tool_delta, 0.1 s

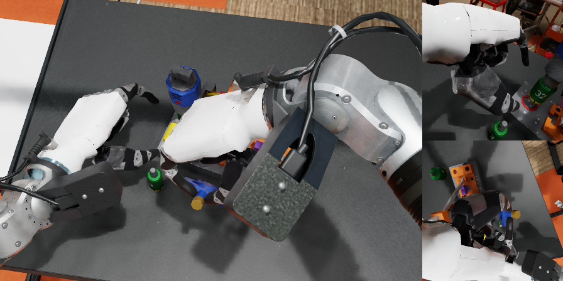R -12 541 172, -7 93 -37, -90 10 42, 10, tips 10 91 180, 0 116 179, -11 82 116, -28 85 117, -46 87 119. L -82 669 318, 68 69 25, 3 32 -95, 64, tips 6 -62 187, -4 -144 182, -16 -84 118, -33 -83 117, -51 -87 118. Camera 765, 0 91 41, 100 0 0

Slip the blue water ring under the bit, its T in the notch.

R501497489501506505490t500500500i500500500 L517510482510497524509m500500500
